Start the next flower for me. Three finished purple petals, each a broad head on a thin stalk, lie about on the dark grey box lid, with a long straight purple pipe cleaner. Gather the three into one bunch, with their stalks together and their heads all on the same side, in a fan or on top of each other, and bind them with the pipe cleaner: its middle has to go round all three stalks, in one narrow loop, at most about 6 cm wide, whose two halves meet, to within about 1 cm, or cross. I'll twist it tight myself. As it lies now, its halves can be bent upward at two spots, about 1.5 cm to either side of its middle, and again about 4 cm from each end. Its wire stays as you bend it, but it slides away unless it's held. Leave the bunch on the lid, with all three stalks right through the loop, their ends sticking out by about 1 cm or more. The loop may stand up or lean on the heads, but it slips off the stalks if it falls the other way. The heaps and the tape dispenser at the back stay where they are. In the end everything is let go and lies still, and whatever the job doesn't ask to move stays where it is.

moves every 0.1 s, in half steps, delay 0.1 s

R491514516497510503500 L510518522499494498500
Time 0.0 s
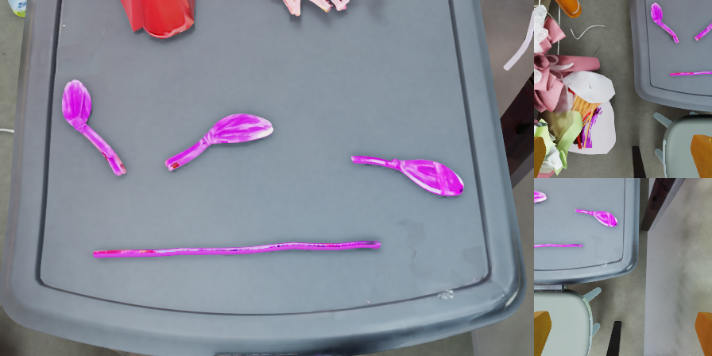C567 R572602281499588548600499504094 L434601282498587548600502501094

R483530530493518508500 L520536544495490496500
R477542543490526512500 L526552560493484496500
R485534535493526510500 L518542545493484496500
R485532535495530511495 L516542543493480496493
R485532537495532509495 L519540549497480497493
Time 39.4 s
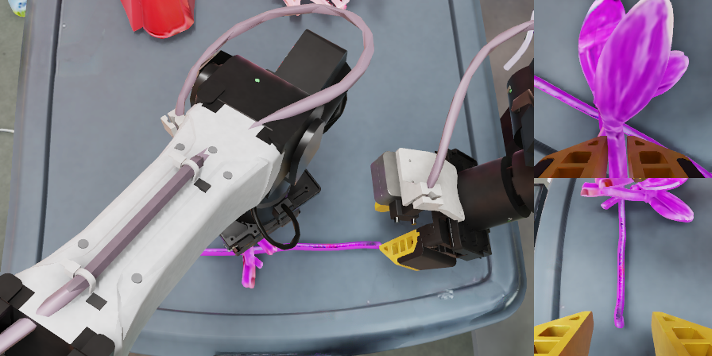C567 R538669308429571497495500600037 L504670309497600506580499559011

L500530487
L500528487
L500526487
L500526487
L500526487
L499524489
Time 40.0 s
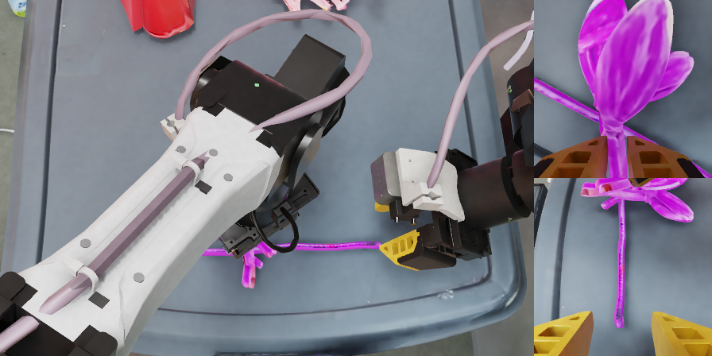C567 R538669308429571497495500600037 L504671309497600505580499560011

L500518492
L502514494
L501512496
L501512496
L499512498
L499512498
L499512498
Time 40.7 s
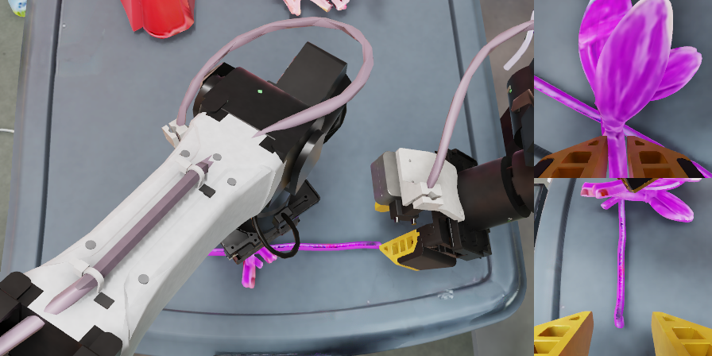C567 R538669308429571497495500600037 L504672308497600505580500560011

L499508498
L501504498
hold
hold
hold
L500500500502500501514
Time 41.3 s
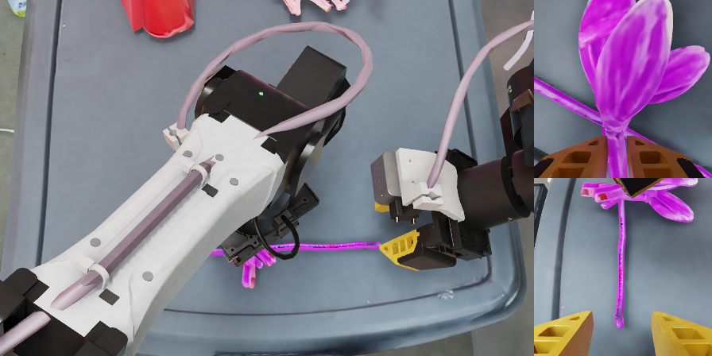C567 R538669308429571497495500600037 L504674307496600504580501560011

L500500500500500500512
L498498499500500500509
hold
hold
hold
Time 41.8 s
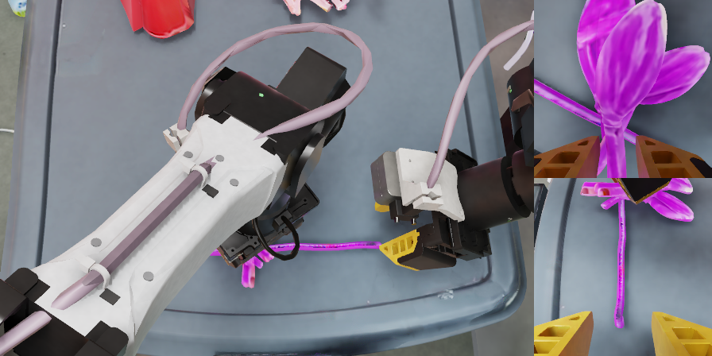C567 R538669308429571497495500600037 L504674307496600504580501560022

L500468500
L500438500
L503430509
L512438522510516488500
L509452517509532484500
L503454511508546481500
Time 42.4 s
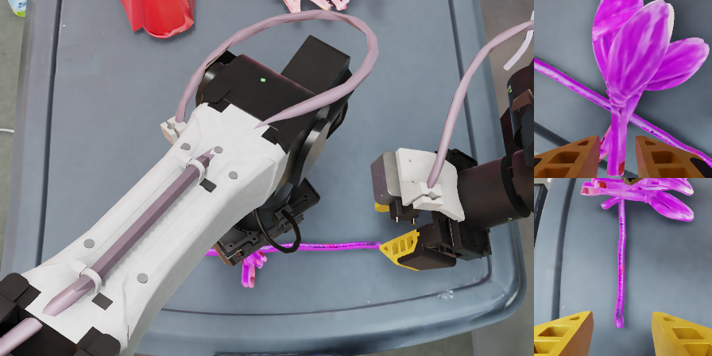C567 R538669308429571497495500600037 L504670306496600500583503556022

L499450510509552478500
L489448509509554476500
L482448511509556476500
L481450509511556476500
L483454507513558477500
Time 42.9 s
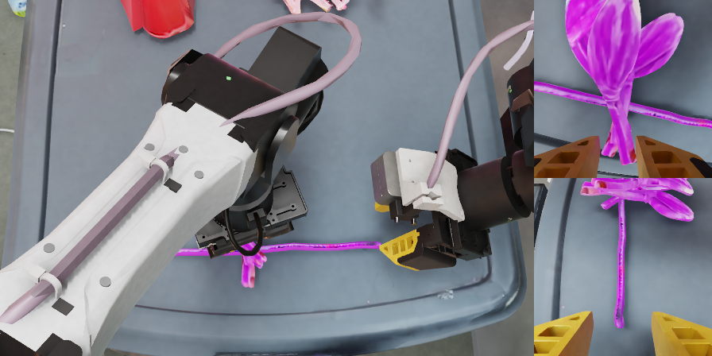C567 R538669308429571497495500600037 L503667306507600500596493528022

L482456505516558475500
L480456504516558475500
L476456503518558476500
L475456505520558475500
L475458505520558475500
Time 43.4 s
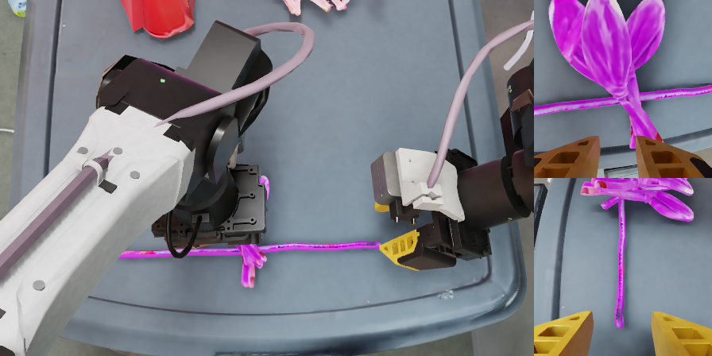C567 R538669308429571497495500600037 L498667306520598500598480495022

L475458505522558475500
L475462505525558474505
L476462503526558475505
L476462503528558475500
L476462503529556473500
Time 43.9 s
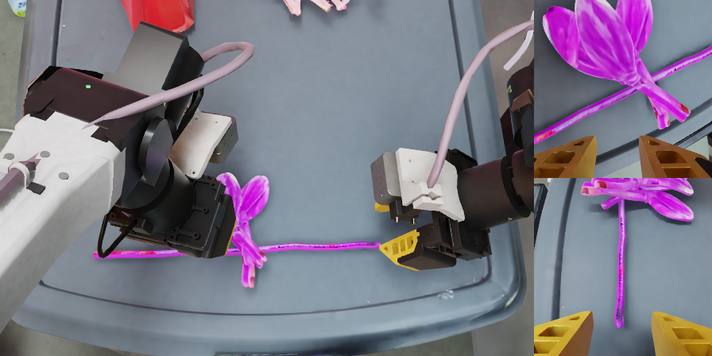C567 R538669308429571497495500600037 L493666305532595498588470464026

L477464506531556474500
L477464506533556474500
L478466504535556473500
L480466504535554473500
L480468504537554474500
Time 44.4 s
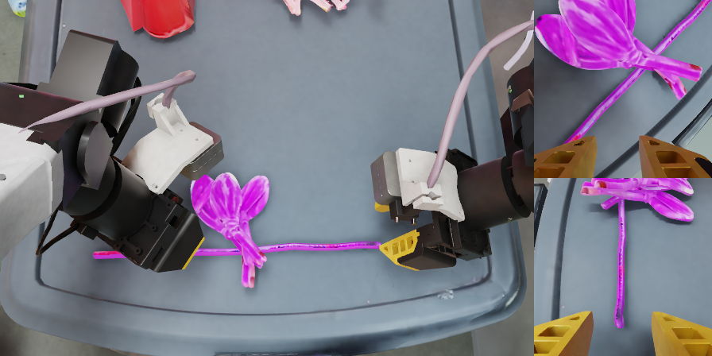C567 R538669308429571497495500600037 L487667304543590497568466436026

L484470506540554472500
L484470506542552473505
L486470506542552471505
L488472507544550471500
L489474507546550472500
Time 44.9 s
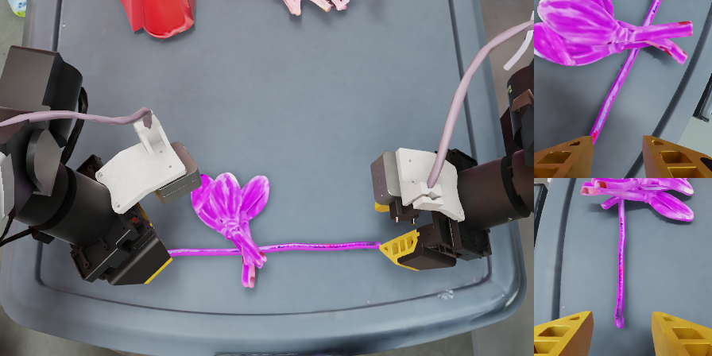C567 R538669308429571497495500600037 L483669303554584498542471414031

R482508499 L492480506546548472500
R464516495 L494484507546548472500
R453522490 L498488506543544473500
R449524481493502502500 L501492504538540476500
R459518484493504502500 L501498502532534478500
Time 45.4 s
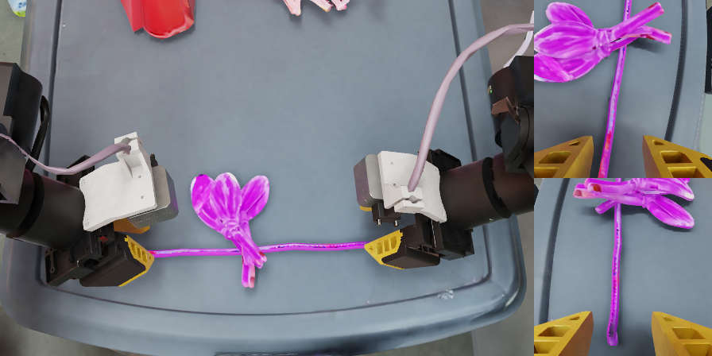C567 R533672309430571498494497600037 L481668304564577500515488402031

R475510486493504502500 L501498502522522484500
R477504487493504502493 L501504502514514488500
R478504489495502503493 L501506504511506491500
R475506486 L499512504507504492500
R475508486 L498512499502502492500
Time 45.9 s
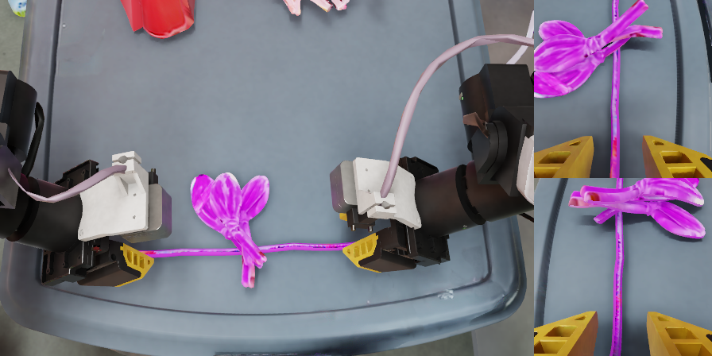C567 R529674308430571497495499600031 L482671304567574501505496400031

R475508486 L499512502502502492500
R475508486 L499512504504500493500
R479506487 L499508504504500493500
R485504487 L498502499502500492500
R491502489 L498498501500500492500
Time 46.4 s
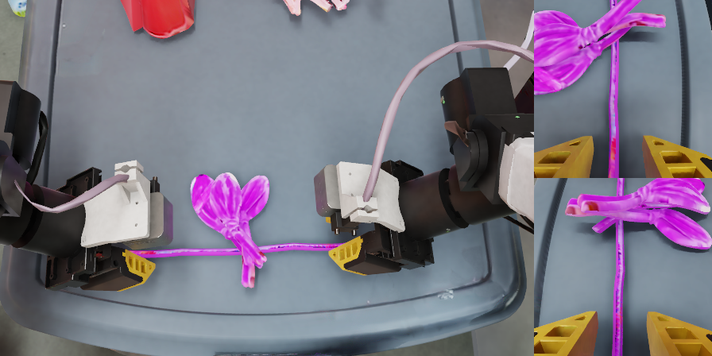C567 R526675308430571497495499600031 L482674303567574501505497400031

R493502489 L499496504502500492500
R491502489 L498494506502500492500
R491502489 L498492506502500492500
R492498491 L498494506504500493500
R493494496 L499496504
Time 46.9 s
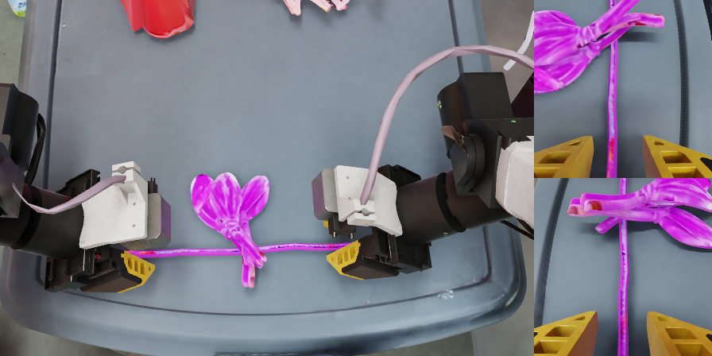C567 R526676307430571496495501600031 L481674303569572501505497400031

R496494499
R498494499
R500496500
R500498500
hold
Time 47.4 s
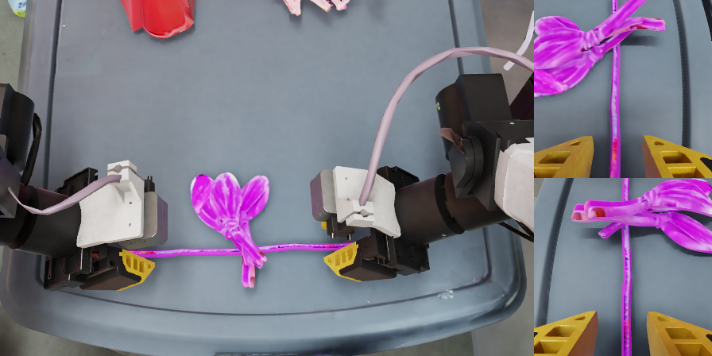C567 R525675306429570496496501600031 L482673304570571501504498400031

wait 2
R500510500 L499510502
R500518500 L499518502
R501524498 L500524500498502501500
R499526496 L501528496
R499524496 L501518498
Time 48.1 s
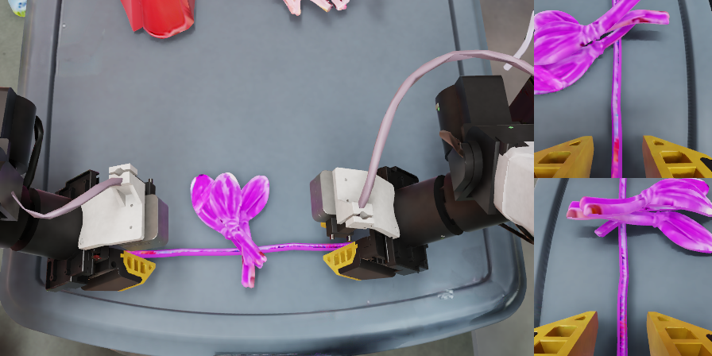C567 R525676307429570498496498600031 L482676304570571501504497400031

R500528494 L502514501
R500532494494502498500 L502516501
R498534491492502498500 L501516498
R500534487490502499500 L501518496
R501536490492500498500 L501516498
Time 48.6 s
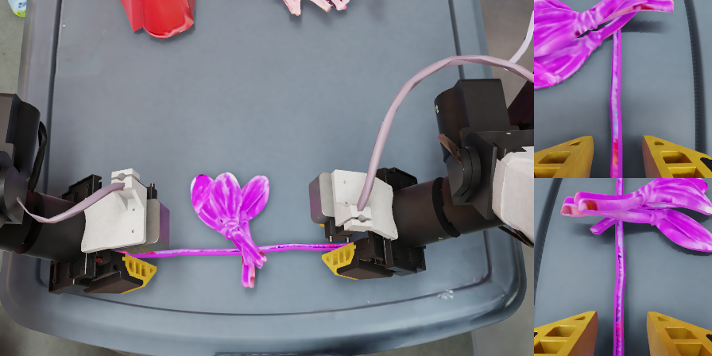C567 R525677308429570500496496600031 L482678304570571501504498400031

R501534490492500498500 L502514499
R501532490490500499500 L501510498
R501532490490500499500 L501506498
R501530490490500499500 L501506498
R501530490490500499500 L501506498
R501530490490500499500 L501506498
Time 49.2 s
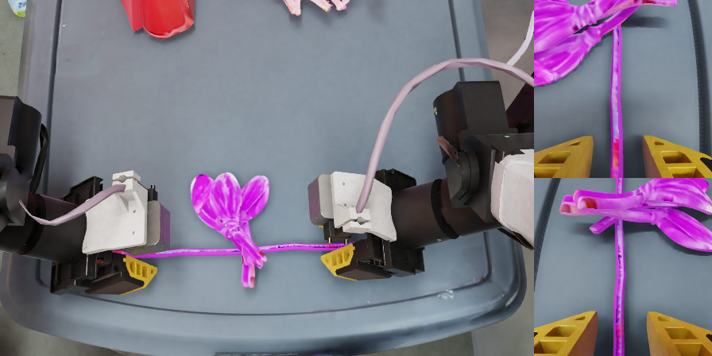C567 R525678307429570500496496600031 L482679304570571501504498400031

R500526492492500498500 L501506498
R501516496 L501506498
R502508499 L501506498
R502508499 L501506498
R502508499 L501506498
R502508499 L501506498
R502508499 L498506499
R502508499 L498506499
R502506499 L498506499
R502506499499500498469 L498506499499500502469
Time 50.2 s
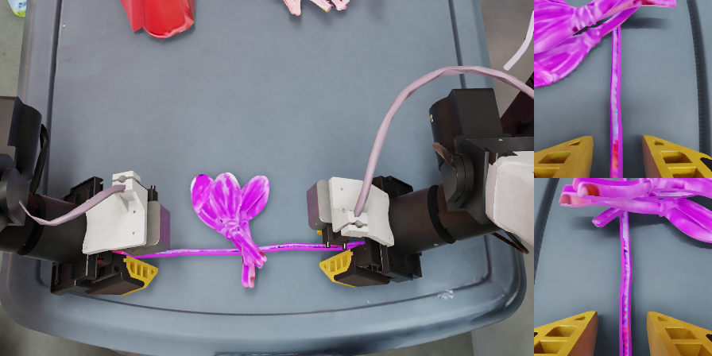C567 R525680307428570498496499600031 L482679304570571501504498400031

R502506499499500498469 L498506499499500502469
R504508499499500498491 L499506498497500503491
R504506499499500498494 L499506498
R504506499499500498495 L496504499
R504506499499500498495 L496504501
R502488507499498483495 L497488503499496516496
R502468515501494469495 L500472506499492531496
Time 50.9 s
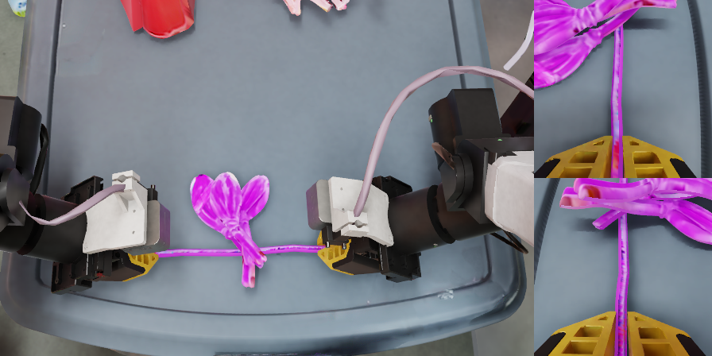C567 R524680307429570497496500600006 L482679304571571501504498400005

R500460521504492457495 L500462508499490544496
R499458525510490453495 L500456508501490552496
R497460524512490452495 L502456509504488556496
R496460522515490448495 L501458511504488556496
R494464519516492453495 L503462511506488550496
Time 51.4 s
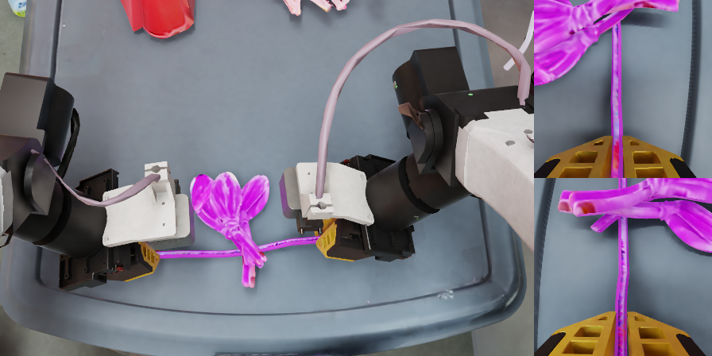C567 R524675308451586490488504599006 L483675303549587499510493401005

R495466515515494458495 L503466511508490544496
R498474514513496470495 L499474510507490533496
R500480513511498478495 L498478512507494525496
R500484513510500486516 L498482512507496517517
R500486513509500490516 L497484511509496511517
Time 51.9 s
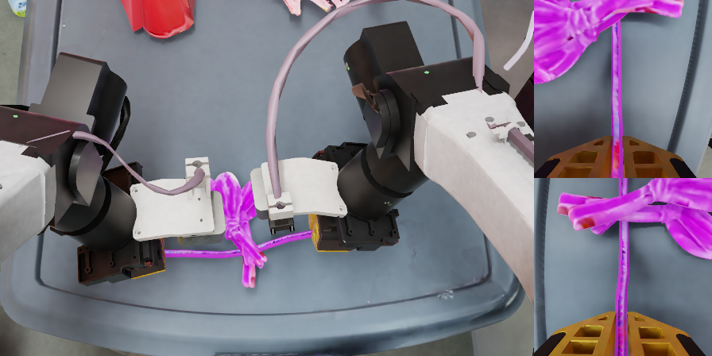C567 R523673309468594491485504599009 L483673303532595499514494401009

R501484511508500494511 L498484512508496507512
R500482513508502500500 L503480511508498500500
R498482512508500502500 L507480511507498498500
R497480511507500504500 L510480509507500498500
R506480508503500518500 L502478507509500484500
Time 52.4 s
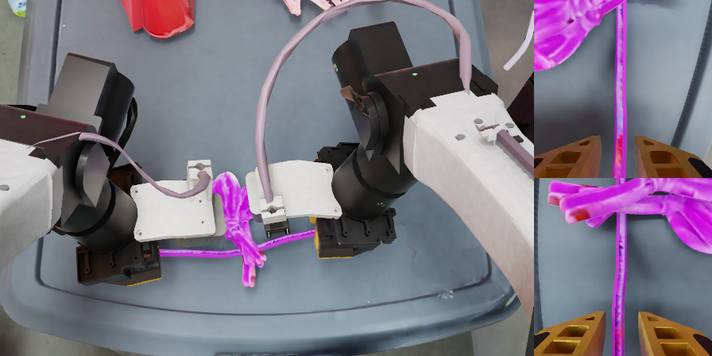C567 R523674309471595493485503599020 L482674303528596499515495401020

R512478508501500532500 L493476504509500469500
R517476507499500544500 L485476493508500459500
R520478502498498548500 L478474489506502452500
R516482494497496551500 L483472489509504448500
R510486488495494553500 L489470486510506447500
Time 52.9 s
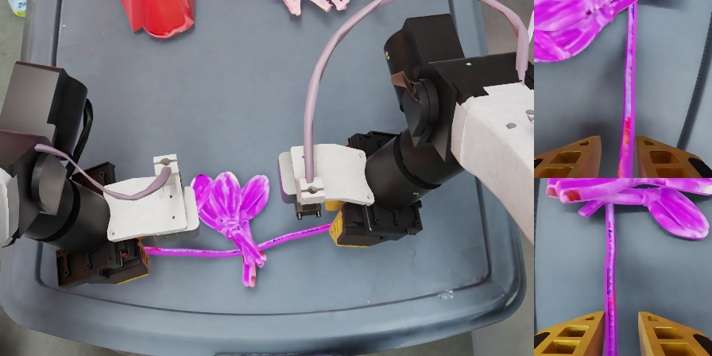C567 R528671312453588494488501599020 L478674304545589505518496402020

R503492484494492540500 L500470487508508459500
R501498484493492538500 L501468490510508461500
R501506482491494537500 L500468492511506462500
R506506487493496538500 L492472491511504464500
R511502491493498538500 L490474491511504464500
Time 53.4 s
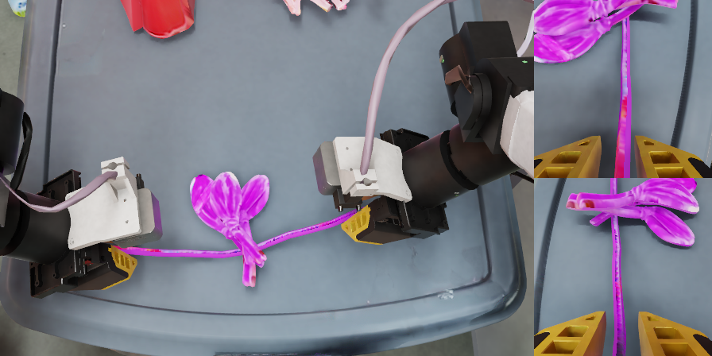C567 R530669312436577492487499599020 L476672303563577507517495402020

R509498492492496539500 L492474491511504462500
R507498496496496541500 L490476491510504461500
R503496503501498532500 L496480493507504469500
R499492504504498522500 L500488492504504478500
R496492505504498516500 L505496489500504485500
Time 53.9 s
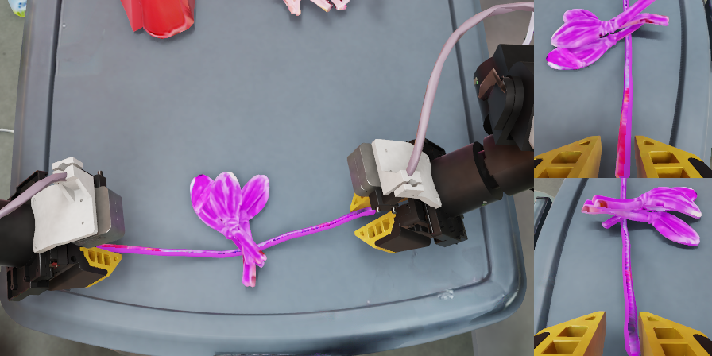C567 R532670310425565489486501599020 L474668303574566511515499401020

R497494503501500511500 L502500488499502489500
R498498499499500510500 L500502487499502489500
R500500500497502510500 L500502487498502491500
R502502501498502508500 L498504491498500493500
L500504494
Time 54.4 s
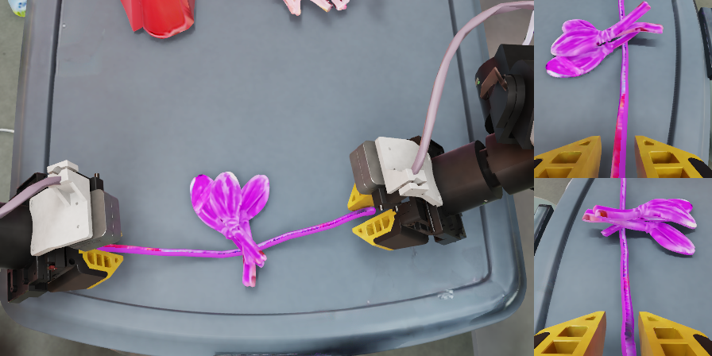C567 R531669311422562489485500599020 L474668302577564510514499401020

L499504496
hold
hold
hold
hold
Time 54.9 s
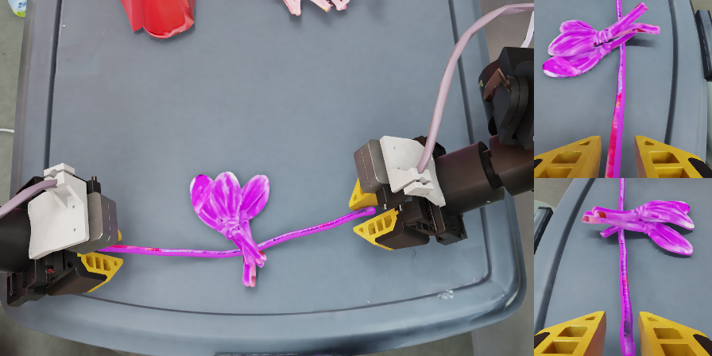C567 R532669311421561489486500599020 L474668302577563510514498401020

R500500500501500498486 L500500500500500500486
R500500500501500498486 L500500500500500500486
R500500500501500498495 L500500500500500500495
hold
hold
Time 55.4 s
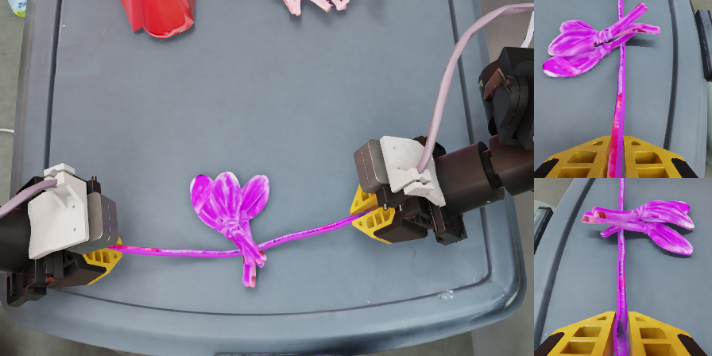C567 R532669311421561489486500599007 L474668302577563510514498401006

hold
R492484500501492498500 L508486502500508500507
R485470502501484498500 L515472507500516500500
R474460505504486499500 L526456518506514500500
R463462504506490500500 L533446529516510501500
R452466492502492501500 L548446523513508500500
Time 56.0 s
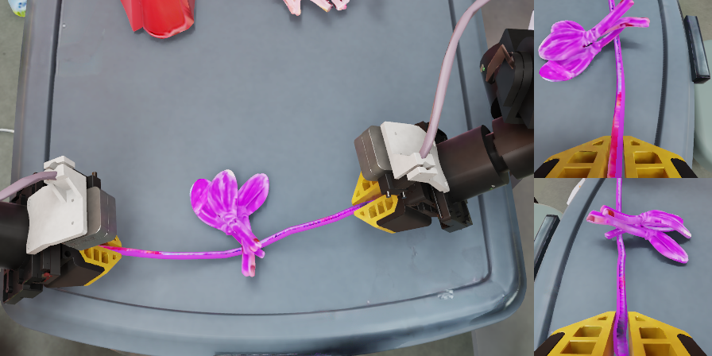C567 R530664312422561485482500598007 L475666301578563504511493401006

R447460490 L554442520510506501500
R438458492 L563444521510504501500
R426458488 L571448519513506500500
R422468487 L572464517510506501500
R424484488 L568480516510506503500
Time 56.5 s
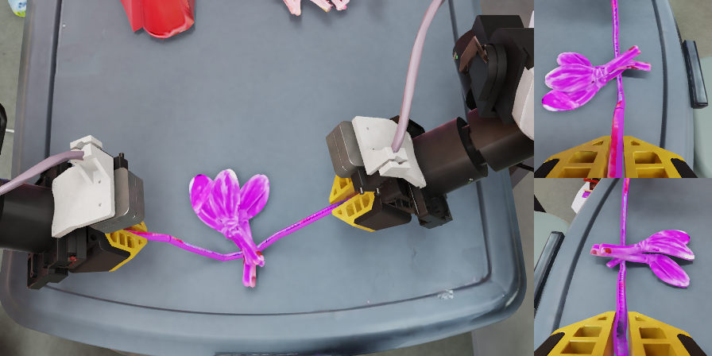C567 R523659310424563484480501598007 L484659303580560504510494401006

R432498490499498504500 L560492516507504506500
R443508489496498501500 L548500514501502511500
R463516491 L533504508498502512500
R476520495494498492500 L526506510495502511500
R484522499493498489500 L526508512491502508500
